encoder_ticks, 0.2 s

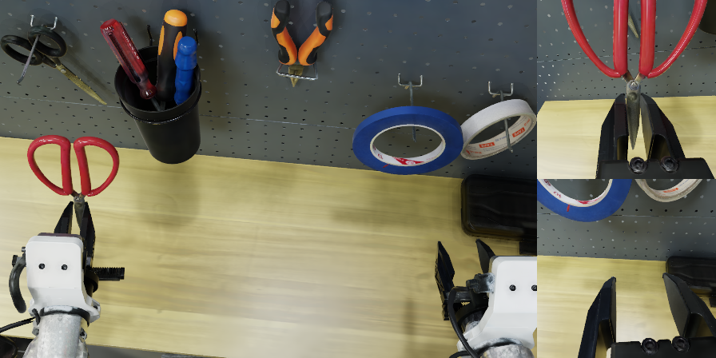R joints -7 -26 -4 -16 24 26 6, 311 -192 189, 91 16 -38, 17 -99 -1, 40. L joints -8 49 -29 -2 -36 -14 37, 306 243 194, 96 19 -22, 15 -97 -20, 12. Camera 119 2 826, 37 4 -93, 12 -99 0
1972,1749,1997,1867,2327,2348,2113,40,1953,2606,1721,2030,1639,1892,2473,12

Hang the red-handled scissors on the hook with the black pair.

1972,1749,1997,1867,2327,2348,2113,40,1912,2664,1765,2168,1693,1750,2346,0
